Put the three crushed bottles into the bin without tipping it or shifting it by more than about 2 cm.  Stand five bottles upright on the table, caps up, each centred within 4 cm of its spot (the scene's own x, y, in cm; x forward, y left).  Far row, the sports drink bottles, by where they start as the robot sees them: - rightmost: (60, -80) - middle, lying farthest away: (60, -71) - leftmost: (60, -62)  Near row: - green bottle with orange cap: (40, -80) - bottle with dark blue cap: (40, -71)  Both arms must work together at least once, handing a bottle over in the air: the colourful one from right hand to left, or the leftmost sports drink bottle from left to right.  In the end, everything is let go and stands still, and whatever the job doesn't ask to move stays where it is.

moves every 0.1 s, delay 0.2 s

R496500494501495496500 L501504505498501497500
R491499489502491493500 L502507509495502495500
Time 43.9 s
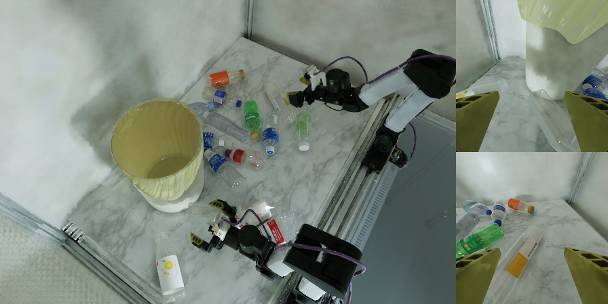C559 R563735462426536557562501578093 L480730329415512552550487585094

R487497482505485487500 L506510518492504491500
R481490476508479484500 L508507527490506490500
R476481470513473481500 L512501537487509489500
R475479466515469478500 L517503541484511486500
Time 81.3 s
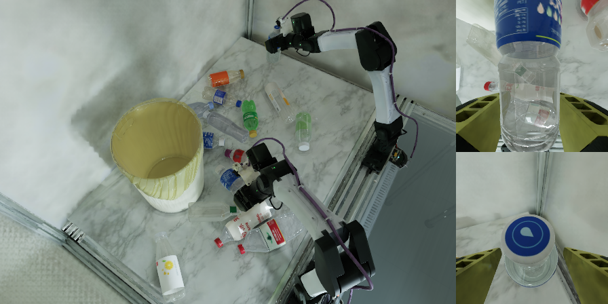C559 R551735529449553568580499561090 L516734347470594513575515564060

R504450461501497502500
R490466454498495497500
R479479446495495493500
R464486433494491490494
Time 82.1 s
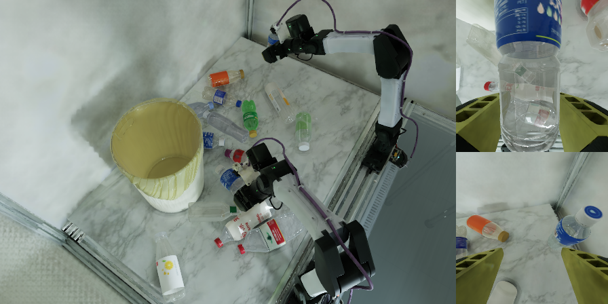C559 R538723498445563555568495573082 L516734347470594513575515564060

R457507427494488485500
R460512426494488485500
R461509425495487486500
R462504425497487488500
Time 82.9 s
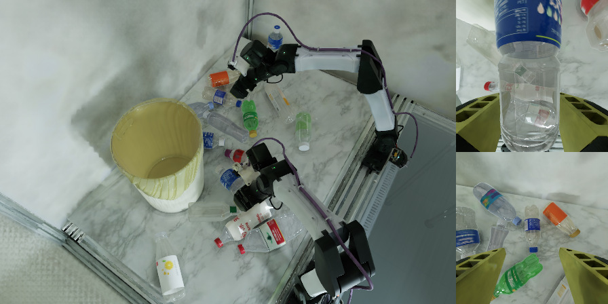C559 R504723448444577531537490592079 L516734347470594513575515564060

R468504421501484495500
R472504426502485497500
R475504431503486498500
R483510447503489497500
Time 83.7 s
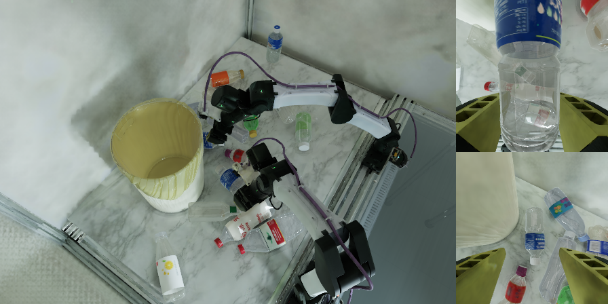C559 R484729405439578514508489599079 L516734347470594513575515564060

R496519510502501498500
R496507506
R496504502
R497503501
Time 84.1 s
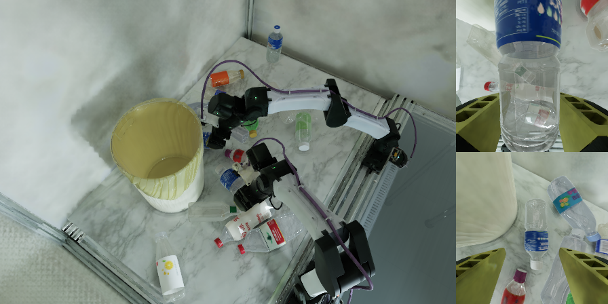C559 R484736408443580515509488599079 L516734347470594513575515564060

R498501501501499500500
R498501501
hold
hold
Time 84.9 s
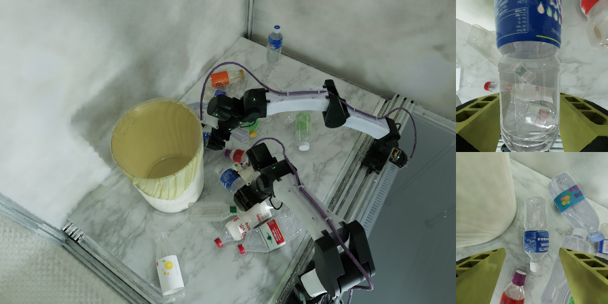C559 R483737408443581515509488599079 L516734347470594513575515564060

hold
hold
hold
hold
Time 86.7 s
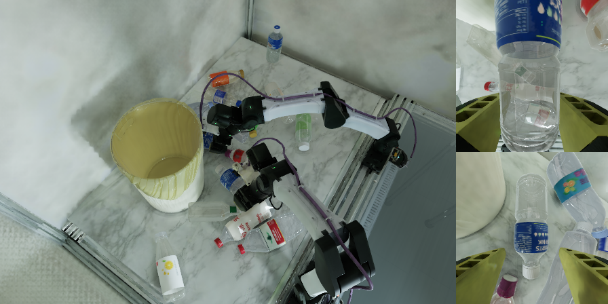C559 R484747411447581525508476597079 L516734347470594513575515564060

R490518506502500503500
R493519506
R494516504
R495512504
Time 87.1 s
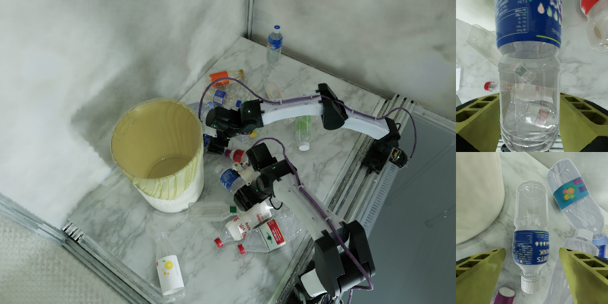C559 R482750411445579526507473596079 L516734347470594513575515564060

R496513503
R498515502500500500500
R499517501
R499514501
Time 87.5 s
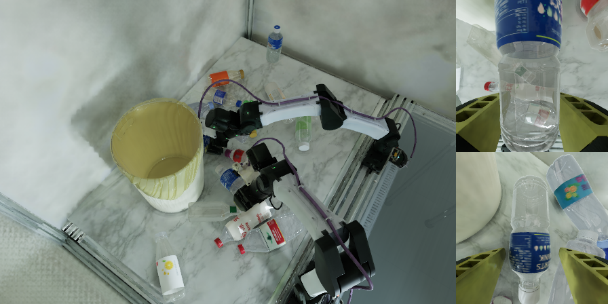C559 R481752412445579527508473596079 L516734347470594513575515564060

R498509501
R497506500
R498506500
R498506499
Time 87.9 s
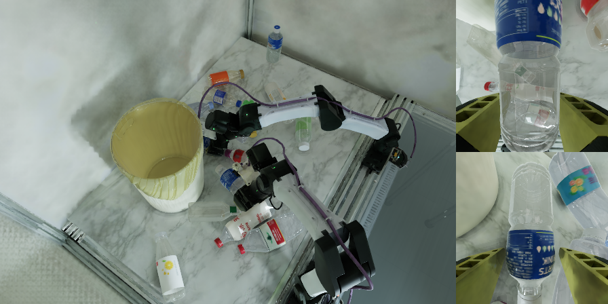C559 R481755413445579527508473596079 L516734347470594513575515564060

R498506499
R498506499
R498506499
R498506499
R498506499
R498506499
R499506499
R499504499
hold
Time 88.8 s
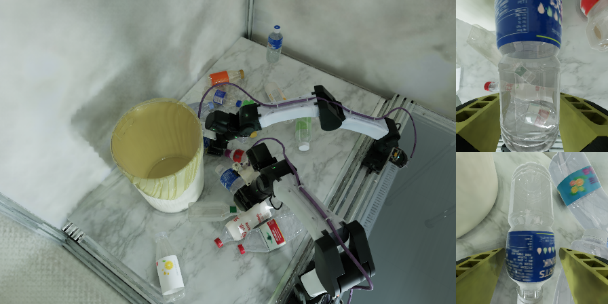C559 R481756413445579527508473596079 L516734347470594513575515564060

hold
hold
hold
R500500499500500500494
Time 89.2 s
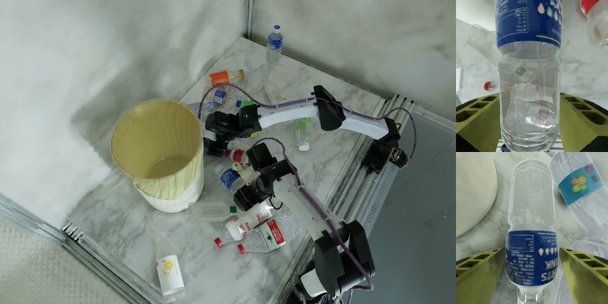C559 R481756413445579527508473596079 L516734347470594513575515564060

R500500499500500500494
R500500500500500499488
R500500500500500499488
R500500500500500500488
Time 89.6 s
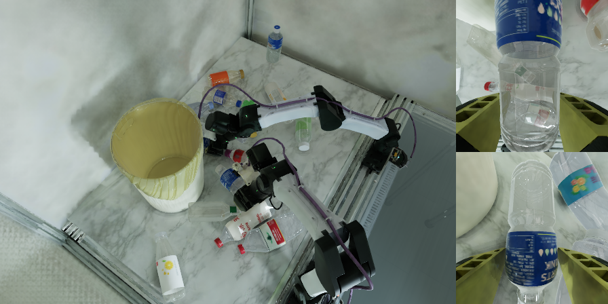C559 R481756413444579527508473596069 L516734347470594513575515564060

R500496500500500500488
R500496500500500500488
R500496499500500500488
R500496499500500500494
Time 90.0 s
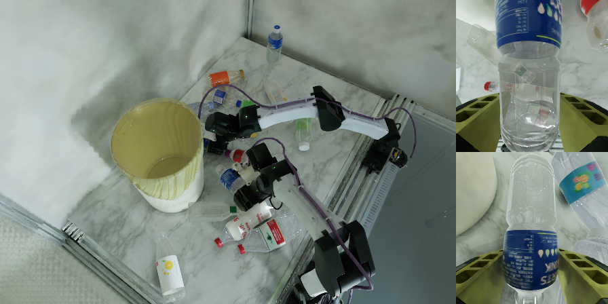C559 R481757413445579527508473596060 L516734347470594513575515564060

R500496500500500500494
R500496500500500500494
R500496500500500500504
R503481497
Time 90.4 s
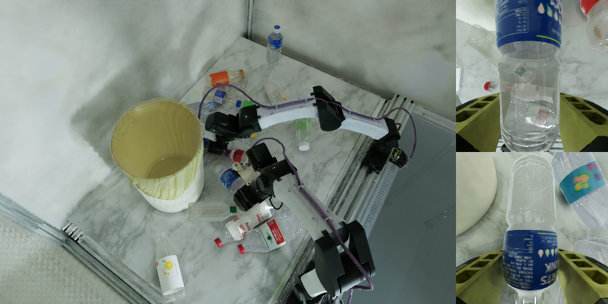C559 R481757413445579527508473596060 L516734347470594513575515564060

R507465496
R509441491500500501500
R511417488500500503500
R514408495503499504500
R517409500506498503500
R526423522513496496500
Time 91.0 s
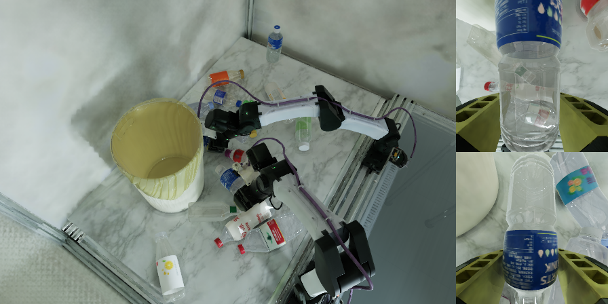C559 R482749412446580527507472596060 L516734347470594513575515564060

R531437542520495490500
R539446560526492484500
R544446575530490480500
R546439582532489479500
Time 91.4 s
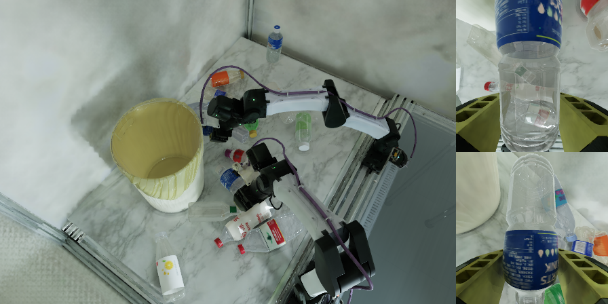C559 R487737419450580534498459591060 L516734347470594513575515564060

R547435580533487478500
R547435574532486476500
R549439571531485473500
R552444569529486469500
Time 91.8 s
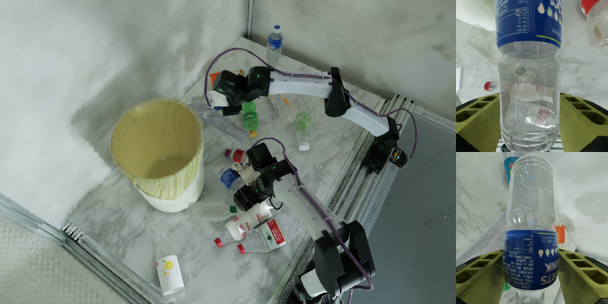C559 R498727446462576553478437575060 L516734347470594513575515564060

R555447569527487467500
R557449567525487465500
R558447565524487464500
R558452562521488462500
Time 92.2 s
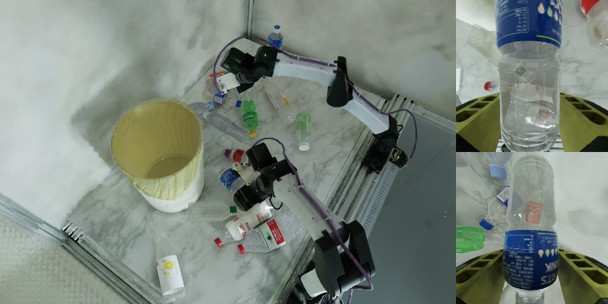C559 R510722469478571567449433554060 L516734347470594513575515564060

R558461559519488459500
R554482557515489455500
R550496556511490453500
R542499550509492458500
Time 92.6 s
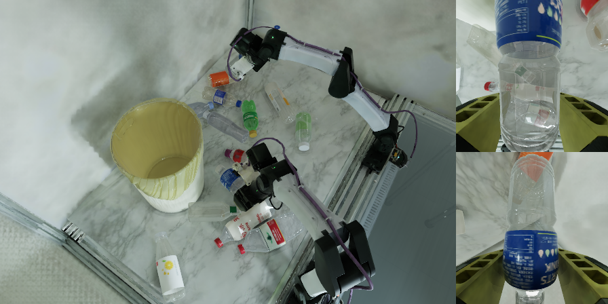C559 R525717491496564577421451537060 L516734347470594513575515564060

R536506546507493461500
R527512532503494467500
R520512523501494474500
R511518512500496482500
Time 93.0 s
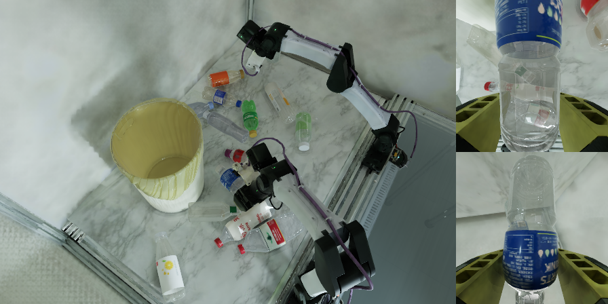C559 R537721507513558580406481529060 L516734347470594513575515564060

R505522506499498487500
R503522502499500491500
R503519501499501492500
R504505501501501495500
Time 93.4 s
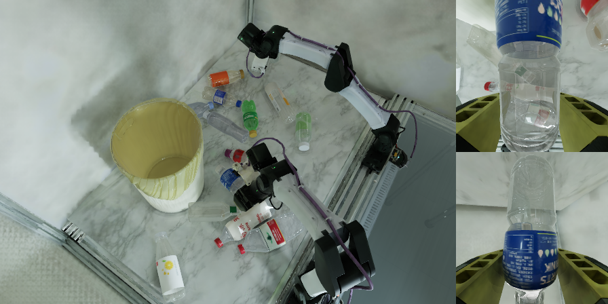C559 R539729510518558579403495525060 L516734347470594513575515564060

R504492500502501497500
R505487500503501498500
R505486500503501498500
R505486500502501498500
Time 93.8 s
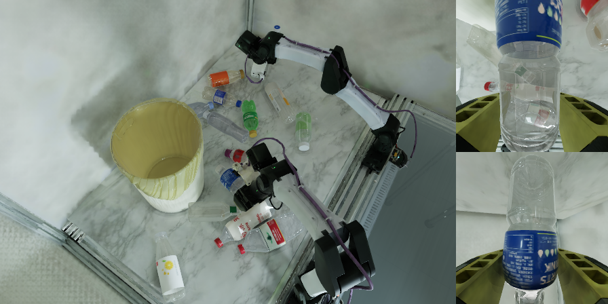C559 R538734510519559579403498525060 L516734347470594513575515564060

R505487499502501498500
R505487499502501498500
R506488499502501498500
R506489499502501498500
R506489499502501498500
R506489499502501498500
R506488499502501497500
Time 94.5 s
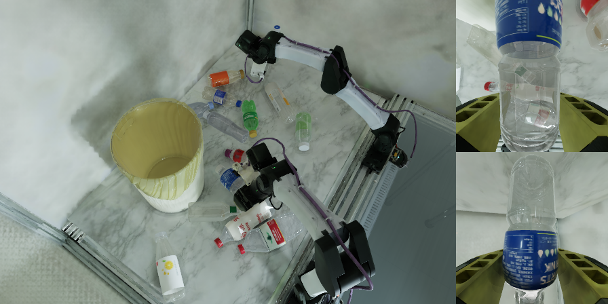C559 R538734510519558579403498525060 L516734347470594513575515564060

R506488499502501497500
R506489499
R505489498
R505489498
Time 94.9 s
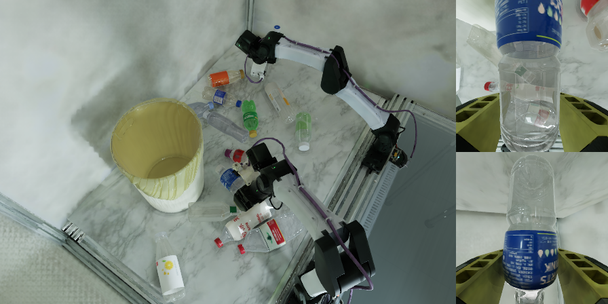C559 R538733510520558579403498525060 L516734347470594513575515564060

R505489498
R509486497501501496500
R513483495500502494500
R512490495500502494500
R511498497500502494500
R508502498500502495500
R506500498500502497500
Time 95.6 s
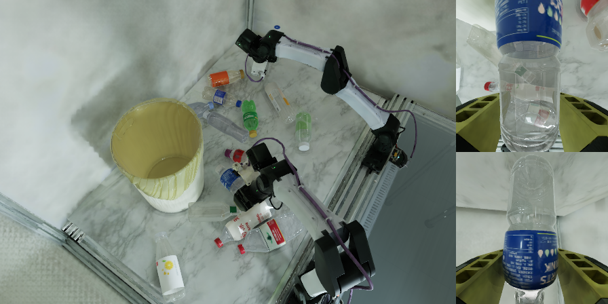C559 R539732510521557580403499526060 L516734347470594513575515564060

R506499498500502497500
R506499498500502497500
R503504499500501498500
R502509500499501499500
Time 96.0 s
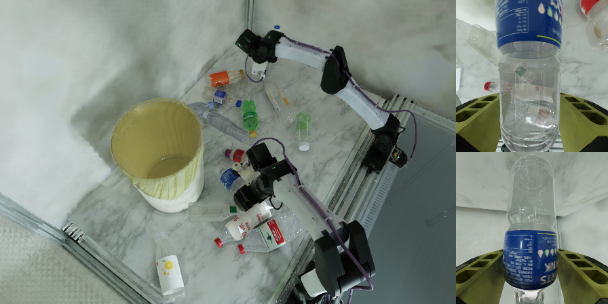C559 R539732510521557580403499526060 L516734347470594513575515564060

R502509499499501499531
R502509499499501499531
R503508499499501499518
R503507499
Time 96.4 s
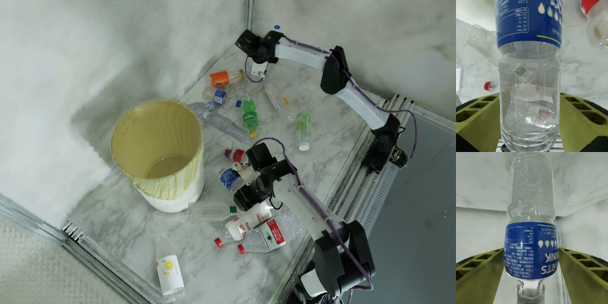C559 R539733511521557580403499526090 L516734347470594513575515564060

R503505498
R503503499
R505488489500500497500 L500496511503501504500
R508474478500500495500 L498492523506502508500
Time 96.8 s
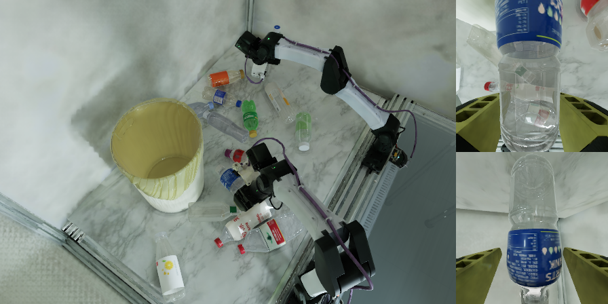C559 R539734511521557579403500526090 L516734347470594513575515564060

R506460470501499497500 L498483547512505513500
R504446464502499500500 L500475570519508517500
R501442461501500508500 L505475590523511519500
R502445463499502513500 L509480599524512521500
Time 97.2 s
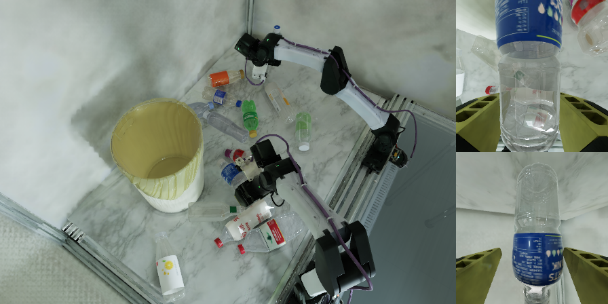C559 R539732506522557579403503525090 L517729356463590523578517560060

R509452473496508521500 L513484603525512522500
R515461480493513527500 L516481605526512523500
R518464482491518533500 L517476604528511523500
R519462482491521538500 L518472605529511524500
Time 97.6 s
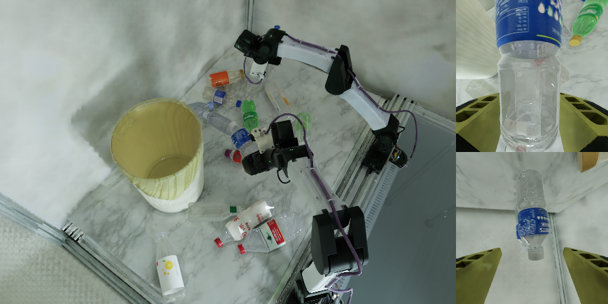C559 R537722498516560578405488528090 L523726384453575546583520552060

R520460481490524541500 L520473598528510523500
R520461479488526541500 L522475592527509522500
R518464476486526540500 L521479577524508520500
R517469473484526539500 L519481564521507517500
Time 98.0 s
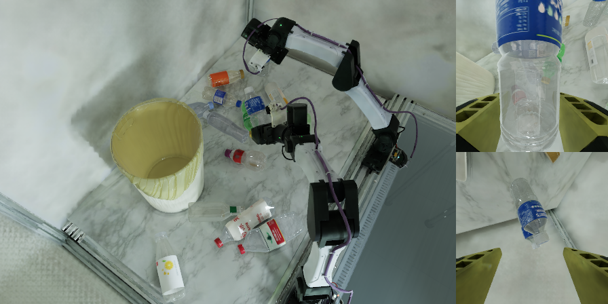C559 R540714496507570571423459548090 L530723412447553566585527546060

R517464470483526540500 L514484546517504513500
R517458468483527541500 L510485534514503510500
R518457464481527540500 L508486522511501507500
R517460461479527539500 L507488516510501504500
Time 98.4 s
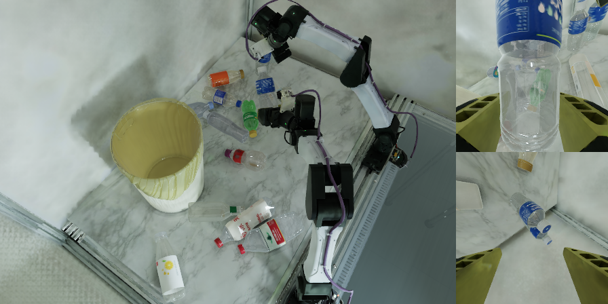C559 R543707491496579561455444570090 L534720427446536576584532545060

R516465458476526537500 L503505507503501502500
R515467455474526535500 L500522501497502501500
R514468451471526534500 L500523500496502501500
R513470448469526532500 L501523500496502500500
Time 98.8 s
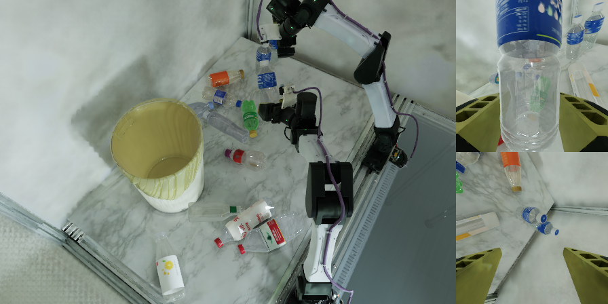C559 R546697483481584551495448585090 L534718428445532577583532546060

R511474442467526529500 L503522501497502500500
R508476438465526527500 L503522501497502500500
R506481435463527524500 L503522501497502500500
R505483435461527521500 L503522501497502500500
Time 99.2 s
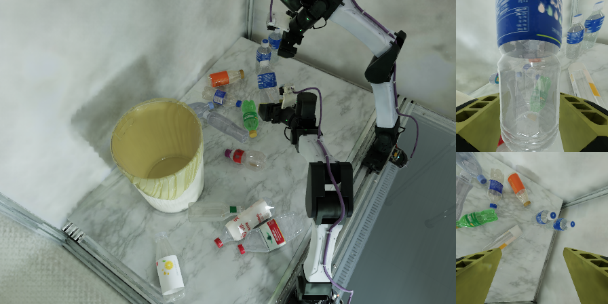C559 R548690472467587535529474592090 L534718428445532577583532545060

R501486435459527517500 L503522501497502500500
R499488436458527514500 L503520502498502500500
R494497440459526509500 L503513503
R489503444460525506500 L502503503
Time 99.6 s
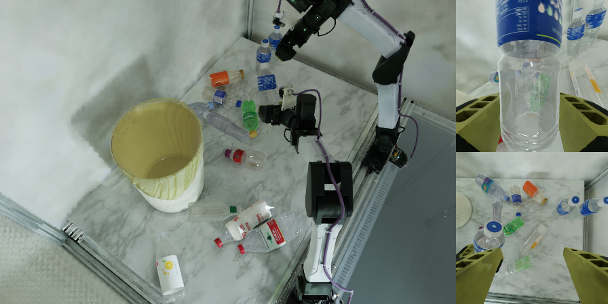C559 R547689458459590516555510583090 L534722428446535576583534544060

R488507451465521502500 L501495503
R488513458468518498500 L501494503503501500500
R492514469475513496500 L501495503
R495512477480510496500 L501494503
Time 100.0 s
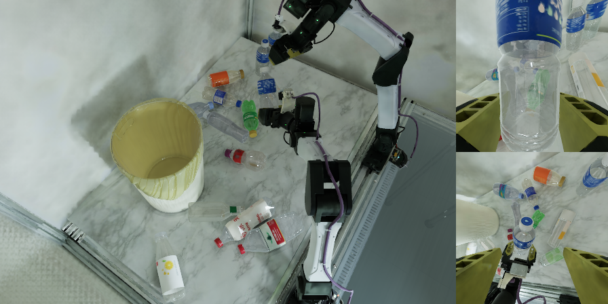C559 R542690446455589499569536563090 L535725428446536576584535543060

R500504482487506498500 L501495503
R503498484490503499500 L501494503
R502496491494502500500 L501494503
R501494497497502501500 L501495503
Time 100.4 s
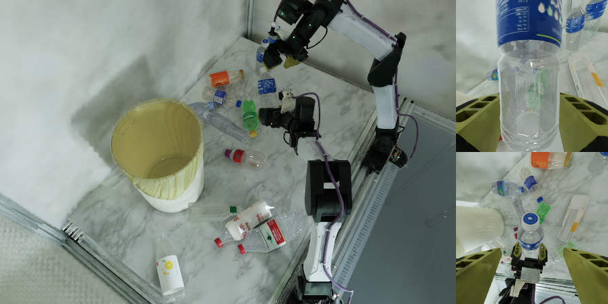C559 R540694444457590493575540552090 L535725428446536576584535542060

R501494497498502501500 L501494503
R501494496498502501500 L501495503
R501494495 L501494503
R501494495 L501494502
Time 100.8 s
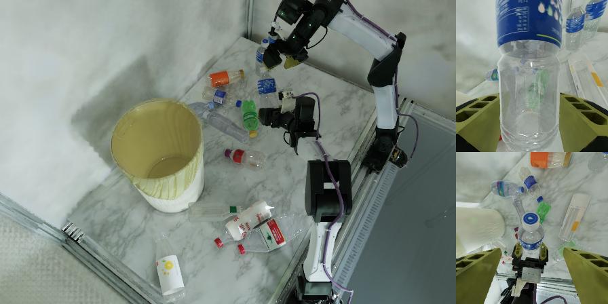C559 R540694444457590493576540552090 L535725428446536576584535542060

R501494495 L501494503
R501494495 L501495503
R501494495 L501494502
R501494496 L501494502
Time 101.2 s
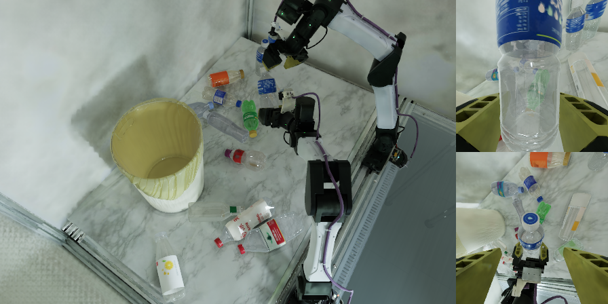C559 R540694444457590493576540551090 L535725428446536576584535542060

R501494497 L501495503
R502495497 L501494503
R502497496 L501494502
R502498496 L501494503
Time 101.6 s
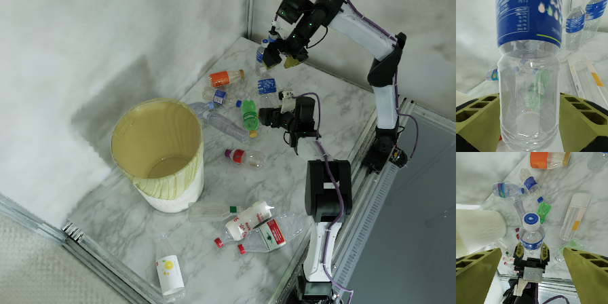C559 R540693444456590494576541550090 L535725428446536576584535542060

R502498496 L501494503
R502497496 L501494502
R502497496 L501494502
R502497496 L500494502
R502498496 L500494502
R502498496 L501494503
R503498497 L501494503
R503498496 L501494503
R496503494498497501500 L501495502
R490508491497495502500 L501494502
R485520490497494501500 L501495502
R481529489496494500500 L500496502
R481530489497495500500 L500495502
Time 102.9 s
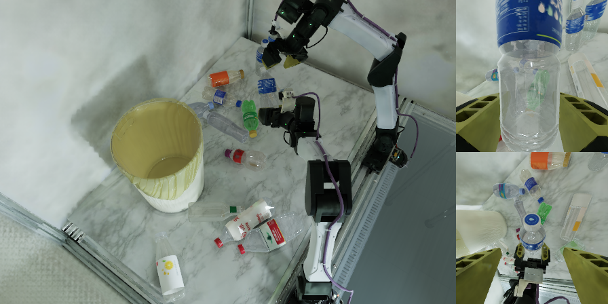C559 R539695444456590493576541550090 L535724428446536576584534543060

R484520492498496502500 L500496502
R486518494498497502500 L501496502
R488516495498498502500 L501496502
R489516494498498501500 L501496502
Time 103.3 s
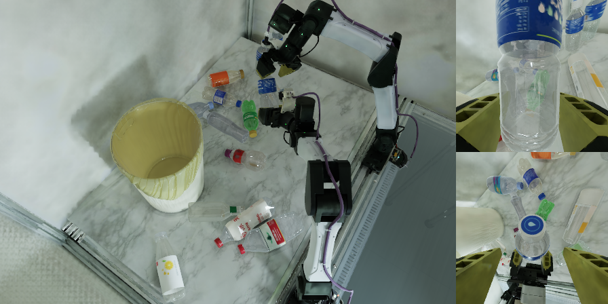C559 R535702442458590491576541551090 L535724428446536576584534542060

R491515493498498501500 L500496502
R492513494 L500496502
R494512495 L500496501
R495509495 L501497501
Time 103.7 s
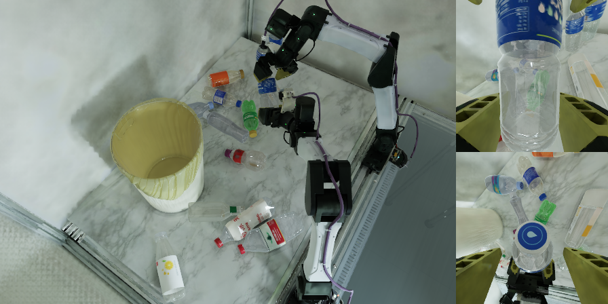C559 R533707442458590490576541551090 L535724428446535577584534543060

R495509495498499500500 L501497501
R496507495 L500497501
R496505494 L500497501
R496507496499499500500 L500497501
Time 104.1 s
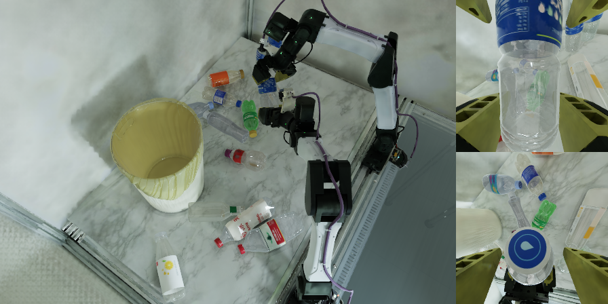C559 R533708442458590490576541551090 L535724428446535577584534543060

R495508498499500500500 L501497501
R495508498 L500497501
R496508497 L500497501
R497509497 L500498501
